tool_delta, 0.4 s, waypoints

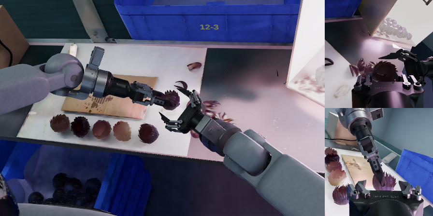R -126 727 533, -60 26 76, 68 -33 65, 79. L -123 728 534, 86 50 -6, 26 -55 -79, 52. Camera 858, -16 81 57, 98 20 0

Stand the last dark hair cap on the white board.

R500499464500500500501 L500500500500499500460
